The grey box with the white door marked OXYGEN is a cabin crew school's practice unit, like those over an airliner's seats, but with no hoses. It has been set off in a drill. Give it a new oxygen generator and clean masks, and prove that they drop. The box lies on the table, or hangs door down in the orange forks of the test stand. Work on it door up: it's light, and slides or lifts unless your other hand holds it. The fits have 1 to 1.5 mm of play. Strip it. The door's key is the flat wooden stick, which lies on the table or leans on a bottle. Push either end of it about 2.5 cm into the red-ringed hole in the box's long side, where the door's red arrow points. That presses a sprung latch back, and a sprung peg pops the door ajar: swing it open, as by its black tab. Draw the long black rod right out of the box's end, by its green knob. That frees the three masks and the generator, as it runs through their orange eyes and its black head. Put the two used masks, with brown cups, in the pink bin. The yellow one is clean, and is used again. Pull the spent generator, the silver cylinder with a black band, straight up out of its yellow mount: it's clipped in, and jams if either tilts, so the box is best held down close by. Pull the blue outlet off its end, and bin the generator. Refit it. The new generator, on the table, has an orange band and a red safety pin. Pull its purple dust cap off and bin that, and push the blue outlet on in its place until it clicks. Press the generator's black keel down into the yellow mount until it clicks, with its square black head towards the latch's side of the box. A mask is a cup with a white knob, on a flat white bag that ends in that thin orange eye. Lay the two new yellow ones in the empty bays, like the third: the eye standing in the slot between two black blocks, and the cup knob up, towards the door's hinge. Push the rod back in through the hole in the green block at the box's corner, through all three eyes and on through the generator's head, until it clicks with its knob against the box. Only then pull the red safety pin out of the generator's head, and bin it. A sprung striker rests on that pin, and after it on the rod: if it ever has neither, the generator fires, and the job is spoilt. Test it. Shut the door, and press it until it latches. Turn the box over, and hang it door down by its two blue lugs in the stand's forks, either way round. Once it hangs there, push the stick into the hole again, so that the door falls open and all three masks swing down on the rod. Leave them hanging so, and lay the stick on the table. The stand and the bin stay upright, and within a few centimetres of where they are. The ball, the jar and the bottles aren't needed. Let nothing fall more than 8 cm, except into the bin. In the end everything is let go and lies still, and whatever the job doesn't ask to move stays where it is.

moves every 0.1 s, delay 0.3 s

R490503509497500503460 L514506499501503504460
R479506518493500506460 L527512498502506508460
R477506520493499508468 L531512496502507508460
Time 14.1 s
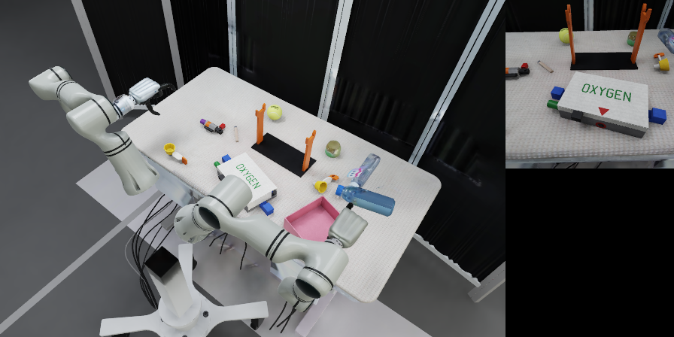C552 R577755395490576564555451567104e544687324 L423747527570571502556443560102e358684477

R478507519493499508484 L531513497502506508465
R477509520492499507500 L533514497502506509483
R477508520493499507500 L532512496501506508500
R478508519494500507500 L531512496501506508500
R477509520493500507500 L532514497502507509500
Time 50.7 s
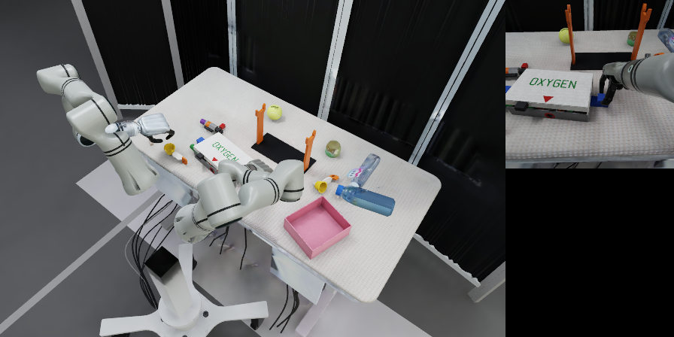C552 R504788462444580519558521579028e535710398 L421775501523597494591480538014e362684481

R502501499 L519499483498500493500
R502501499 L525499480497500490500
R502501500 L531499475496500488500
R502501500 L519499484498500493500
R502501499 L519500483498500493500
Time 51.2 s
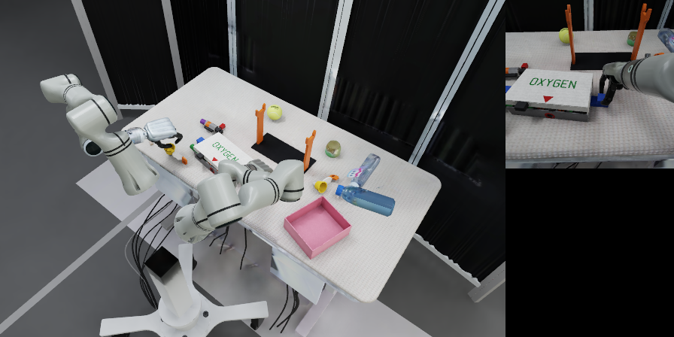C552 R504788462444580519558521579028e535710398 L433773493537592491587469539014e362693479

R502501499 L523500480498500491500
R502501500 L526501477497501490500
R502501499 L520500484498500492500
R502501499 L517502492498500494500
R502501500 L516504497498500496500
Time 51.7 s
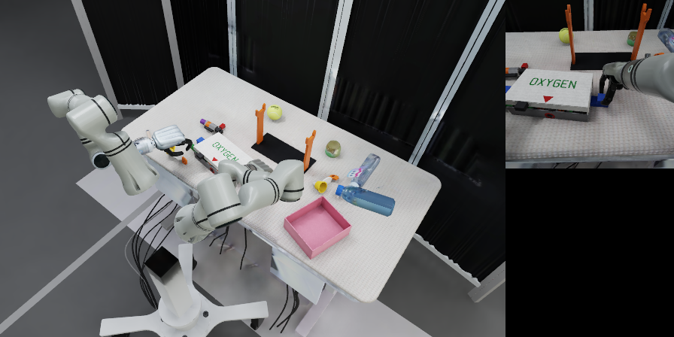C552 R504788462444580519558521579028e535710398 L443773485549586488582459540014e364703475

R502501500 L514505499499500497500
R502501499 L513505498
R502501499 L510504498499501498500
R502501500 L509503498
R502501500 L508503499499501498500
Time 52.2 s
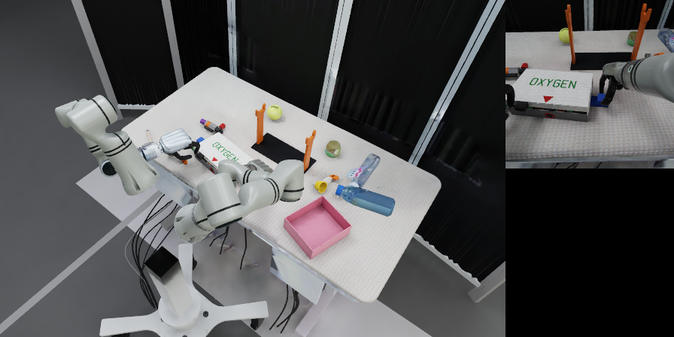C552 R504788462444580519558521579028e535710398 L452775482558581487577452542014e368712473

R502501499 L508503498
R502501499 L508503499500500499500
R502501500 L506502498
R502501500 L503501498
R502501499 L501500498
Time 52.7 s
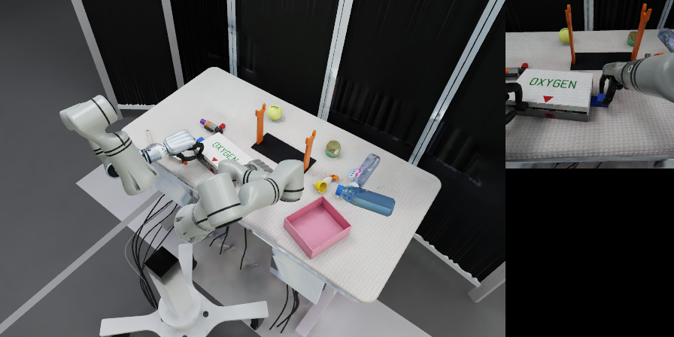C552 R504788462444580519558521579028e535710398 L456776482560579486576450542014e370714473

R502501499 L501500498
R502501500 L501501498
R502501500 L501501497
R502501499 L501500498
R502501499 L501500498
R502501500 L501500498
R502501500 L501500498
R502501499 L501501498
R502501499 L501501498
R502501500 L501500497
R502501500 L501500497
R502501499 L501500498499501499533
R502501499 L501500498499501499533
R502501500 L501500498500501500517
R502501500 L501500497500501500505
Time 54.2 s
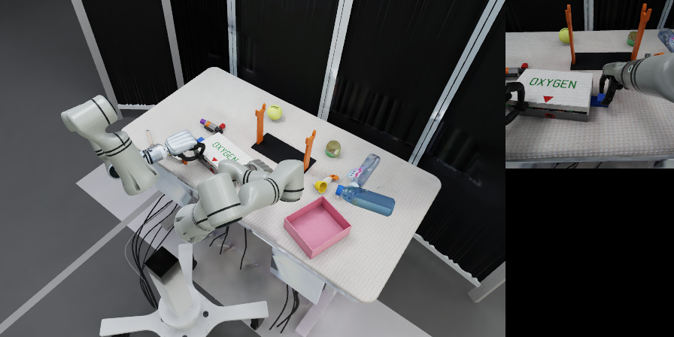C552 R504788462444580519558521579028e535710398 L457776482560579486576450542021e371715473

R502501499 L501500497
R502501499 L501500497
R502501500 L501500497
R502501500 L501500497
R502501499
R502501499 L504501502
R502501500 L508501507
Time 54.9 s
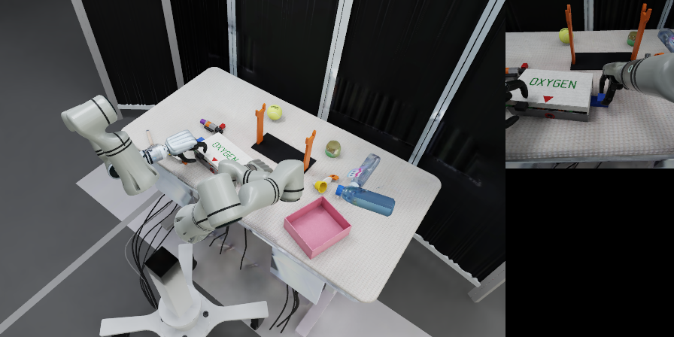C552 R504788462444580519558521579028e535710398 L457776482560579486576450542042e371715473

R502501500 L510501510
R502501499 L510500510
R502501499 L507498506
R502501500 L503495503
R502501500 L504480505
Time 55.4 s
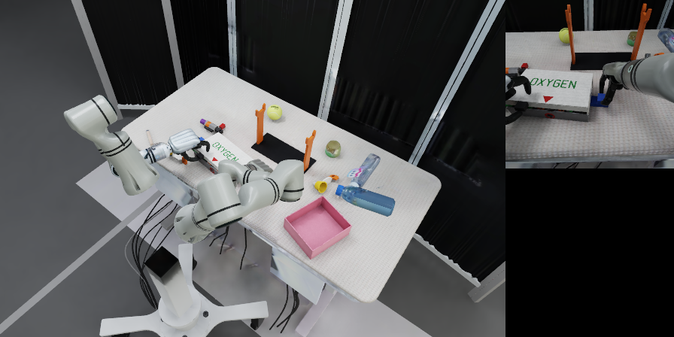C552 R504788462444580519558521579028e535710398 L460777484560579485576450541042e373715474

R502501499 L506465508
R502501499 L510459512
R502501500 L511462513
R502501500 L515465516
R502501499 L518467519
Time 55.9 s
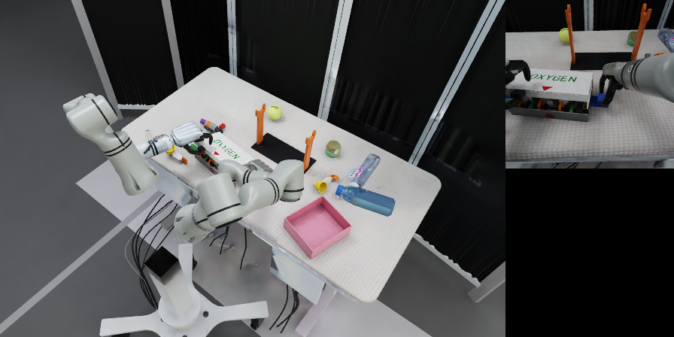C552 R504788462444580519558521579028e535710398 L463767487560578485576450542042e373709479

R502501499 L521470522
R502501500 L523473524
R502501500 L524479524
R502501499 L524483524
R502501499 L517490517
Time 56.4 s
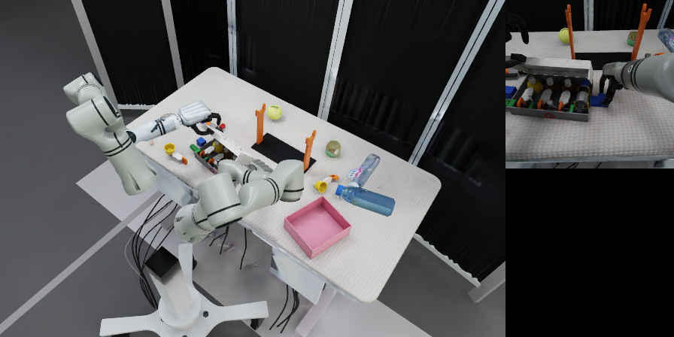C552 R504788462444580519558521579028e535710398 L471752495560578485576450542042e375697486

R502501500 L518493519
R502501500 L523495523
R502501499 L519495519
R502501499 L517499517
R502501500 L519502518
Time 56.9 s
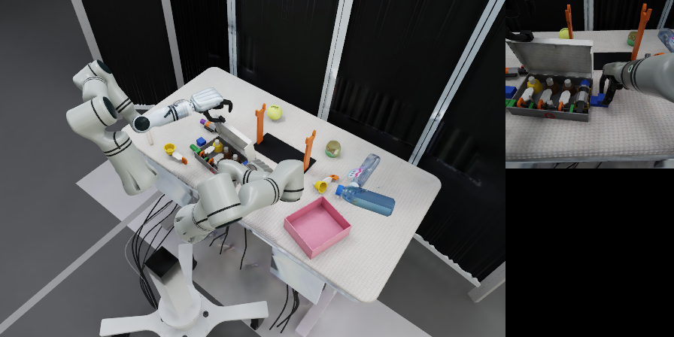C552 R504788462444580519558521579028e535710398 L483745506560579485576450542042e383689492

R502501500 L519501518
R502501499 L511500510
R502501499 L508502508
R502501500 L509504508
R502501500 L509504508
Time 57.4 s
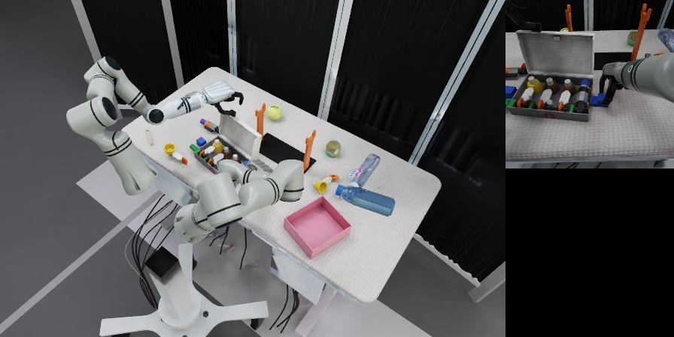C552 R504788462444580519558521579028e535710398 L491744515560579485576450541042e391687494

R502501499 L508503507
R502501499 L507502506
R502501500 L506502505
R502501500 L505502505
R502501499 L505502505
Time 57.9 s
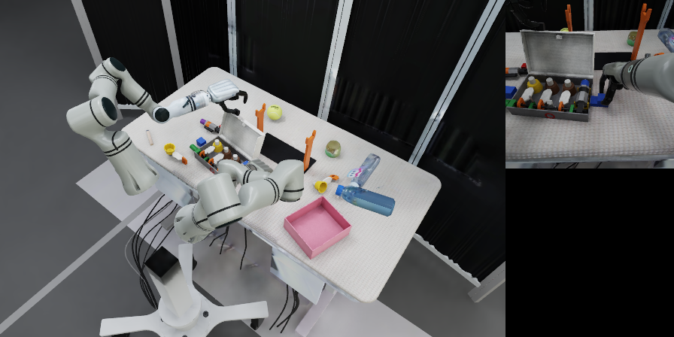C552 R504788462444580519558521579028e535710398 L495746519560579485576450541042e394689494

R502501499 L505501504
R502501500 L504501502
R502501500
R502501499
R502501499
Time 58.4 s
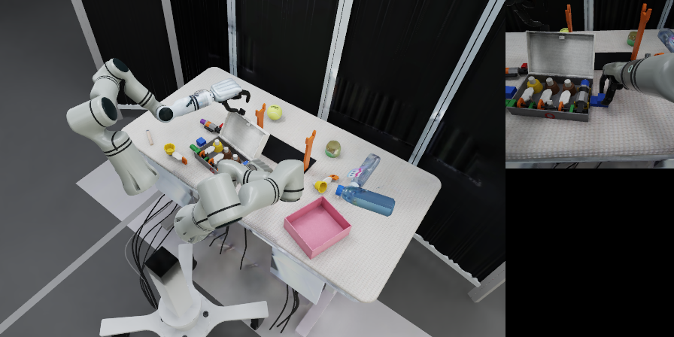C552 R504788462444580519558521579028e535710398 L497747521560579485576450542043e396689494

R502501500
R502501500
R502501499
R502501499
R502501500
R502501500
R502501499
R502501499
R502501500
R502501500 L488498490499499500500
R502501499 L476496481499499501500
R502501499 L471496479499498502500
R502501500 L470507487498496504500
R502501500 L470517491496494506500
R502501499 L469523494495493508500
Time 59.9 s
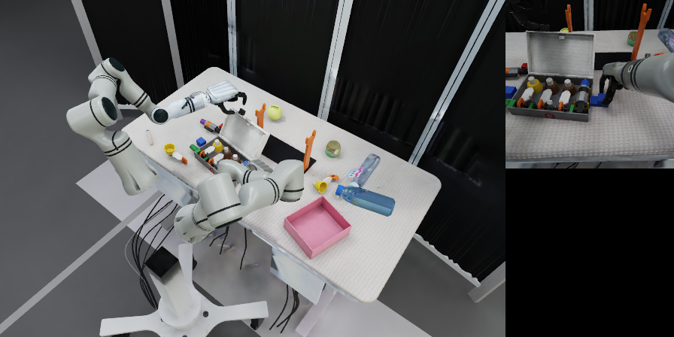C552 R504788462444580519558521579028e535710398 L493746516560579485576451542043e392689494

R502501499 L482514496496496505500
R502501500 L481513496497496505500
R502501500 L474517494497495506500
R502501499 L468522492495494508500
R502501499 L480513496497496505500
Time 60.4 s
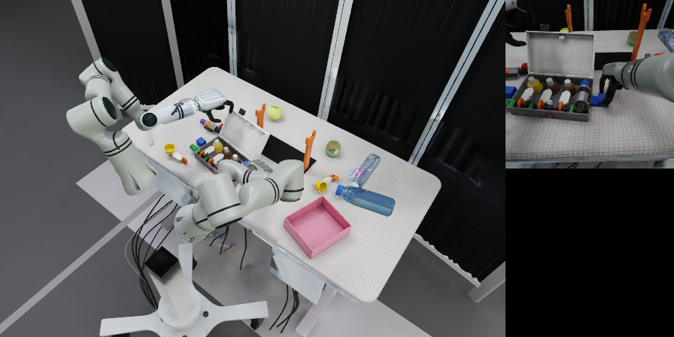C552 R504788462444580519558521579028e535710398 L480753512553583485576461551043e387688493

R502501500 L481511495497496505500
R502501500 L473515492496494506500
R502501499 L467520490495493508500
R502501499 L479513495497496505500
R502501500 L481511493496496504500
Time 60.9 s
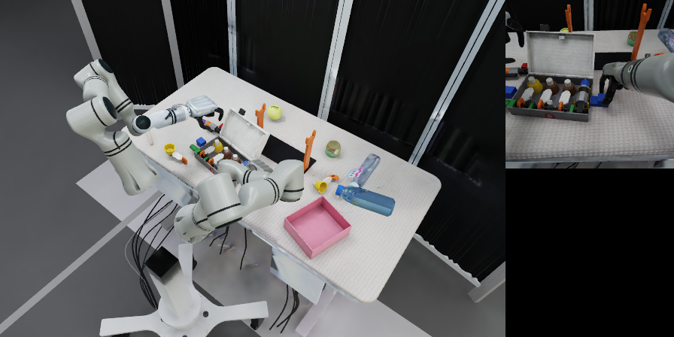C552 R504788462444580519558521579028e535710398 L469760509546587484575472559043e383688492

R502501500 L474513491496495506500
R502501499 L470516490496494508500
R502501499 L478511493497496506500
R502501500 L487512495498497503500
R502501500 L491515497
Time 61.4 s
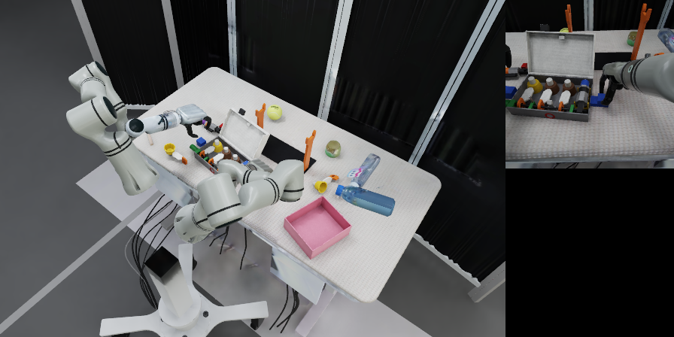C552 R504788462444580519558521579028e535710398 L456767505538591481572484567043e380690490

R502501499 L492516497499499502500
R502501499 L493512498
R502501500 L495510498499499501500
R502501500 L495509498
R502501499 L495508498499499501500
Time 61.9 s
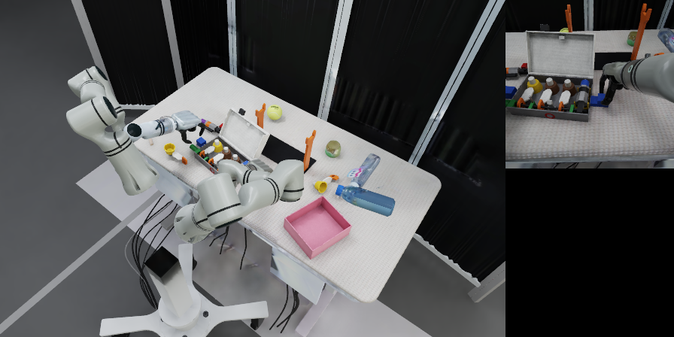C552 R504788462444580519558521579028e535710398 L451773503534592481570489570043e379693489

R502501499 L495508499
R502501500 L496508498499499502500
R502501500 L496506498
R502501499 L497503499
R502501499 L498501500
